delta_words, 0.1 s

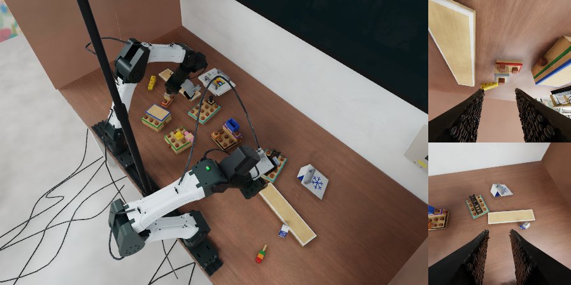R 146 830 454, 63 70 33, 47 -1 -88, 34. L -188 977 1016, -41 87 27, -46 5 -89, 52. Camera 1070, 0 81 59, 100 0 0

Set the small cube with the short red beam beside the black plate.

R right 0 tipaway 0 L left 4 down 14 near 3 tipnear 2 tipleft 1 close 1
